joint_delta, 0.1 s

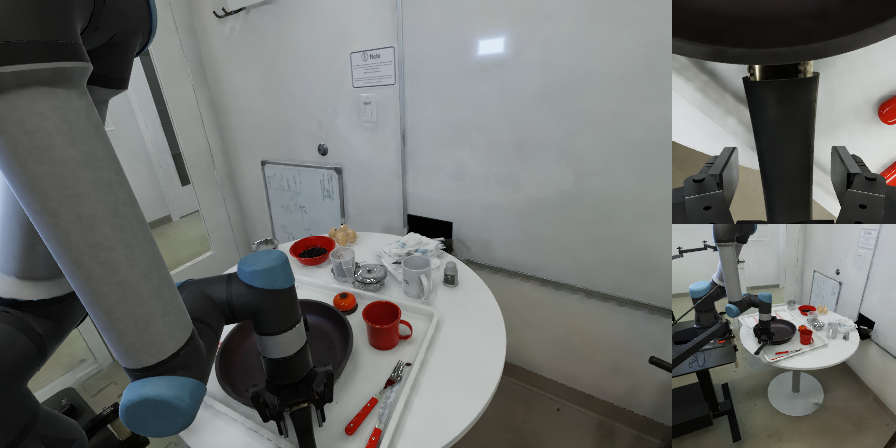R joints -230 -58 146 -179 -100 -98, 292 -204 80, -12 -13 -98, 75 -67 0, 51. Camera 67 -510 611, 71 56 -43, 56 -82 -12

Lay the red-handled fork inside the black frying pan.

R501462500537501504499
